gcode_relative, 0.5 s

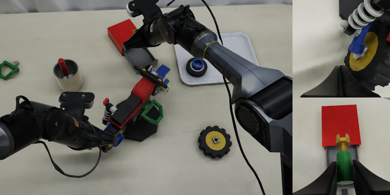R 510 -16 131, 53 27 -81, 47 -88 2, 19. L 225 115 88, 16 -27 -95, -24 -94 23, 0. Camera -6 20 737, 47 -5 -88, -4 -100 4

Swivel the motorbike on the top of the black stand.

T1 G91 G1 X-0.1 Y0.0 Z0.0 A0.0 B0.0 C0.0 S0.0
T2 G91 G1 X-33.1 Y-50.9 Z1.6 A0.2 B0.3 C2.6 S0.0
